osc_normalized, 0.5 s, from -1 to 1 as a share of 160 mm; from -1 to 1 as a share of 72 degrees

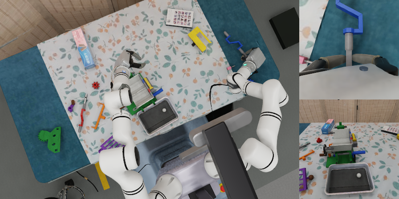R 380 -550 32, 48 14 -87, 23 -97 -3, 8, tips -11 80 127, -9 114 133, -17 87 82, -34 86 77, -53 91 74. L 523 -20 295, -26 -77 -59, 87 8 -48, 29, tips -5 69 134, -4 121 141, 7 85 85, 25 87 81, 44 93 78. Camera 255 77 1385, 10 -5 -99, -44 -90 0

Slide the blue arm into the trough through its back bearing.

[0.482, 0.224, 0.491, -0.212, -0.090, 0.245, 1.00, 0.000, 0.000, 0.000, 0.000, 0.000, 0.000, 0.000, 0.000, 0.000, 0.000, 0.000, 0.000, 0.000, 0.000, 0.000, -0.008, -0.012, -0.008, -0.001, 0.000, 0.001, 0.46, 0.000, 0.000, 0.000, 0.000, 0.000, 0.000, 0.000, 0.000, 0.000, 0.000, 0.000, 0.000, 0.000, 0.000, 0.000]
